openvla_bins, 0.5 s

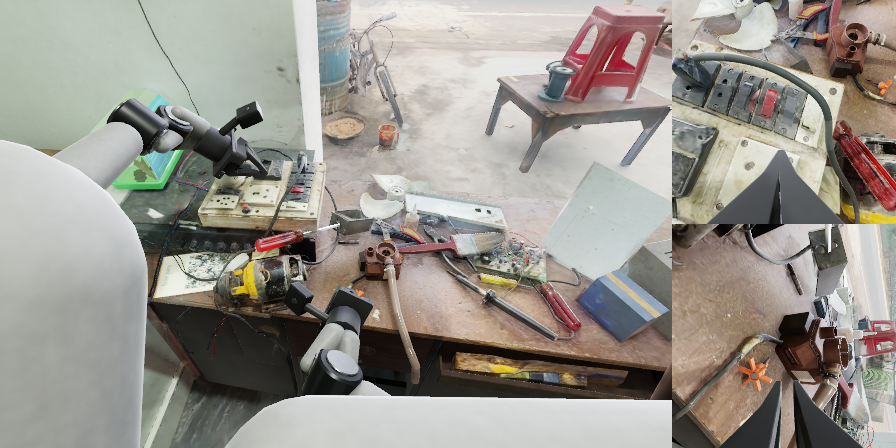R 26 139 655, 14 -30 94, 40 -85 -33, 8. L -152 -106 679, 68 38 62, 24 69 -68, 0. Base. Camera 639, 1 -71 -71

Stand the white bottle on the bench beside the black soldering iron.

129 108 97 129 112 158 26 128 128 128 128 128 128 0 128 128 128
